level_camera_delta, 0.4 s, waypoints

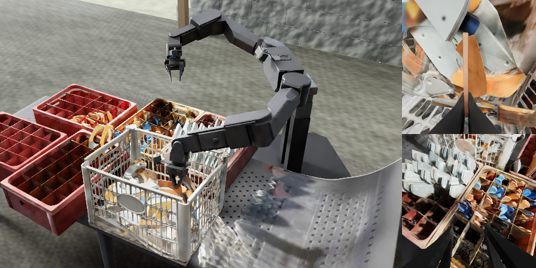R -123 865 1738, 5 62 -79, -100 0 -6, 39. L -96 1037 1160, -12 94 -32, 31 34 88, 3. Camera 1198, 0 56 83, 100 0 0

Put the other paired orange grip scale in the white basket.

R500500500500500500501 L501501498500500500537
